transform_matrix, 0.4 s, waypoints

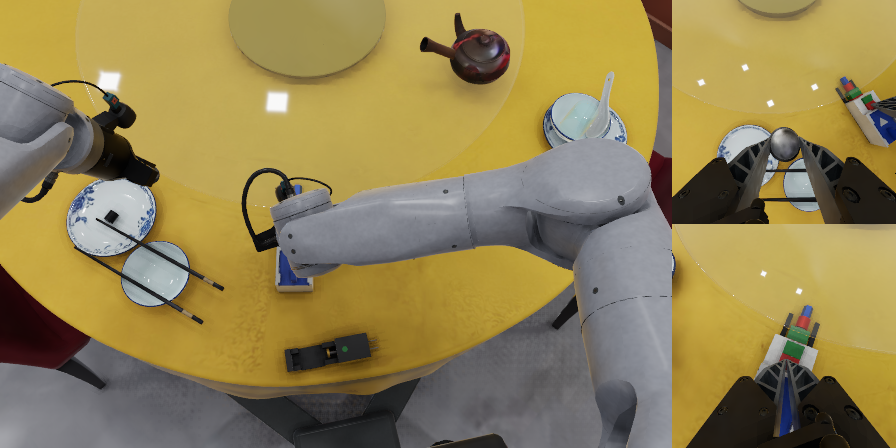R 432 30 57, 41 8 -91, 19 -98 0, 0. L 522 245 165, 23 -20 -95, -64 -77 0, 34. Camera 104 19 856, 37 -7 -93, -19 -98 0
right matrix: 0.890 0.189 0.414 0.432 0.172 -0.982 0.077 0.030 0.421 0.003 -0.907 0.057; gripper: 0.000
left matrix: 0.734 -0.638 0.234 0.522 -0.606 -0.770 -0.198 0.245 0.307 0.004 -0.952 0.165; gripper: 0.034

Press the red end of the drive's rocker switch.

right matrix: 0.896 0.191 0.401 0.426 0.176 -0.982 0.074 0.029 0.408 0.004 -0.913 0.052
left matrix: 0.734 -0.638 0.233 0.522 -0.607 -0.770 -0.196 0.246 0.304 0.002 -0.953 0.165; gripper: 0.022
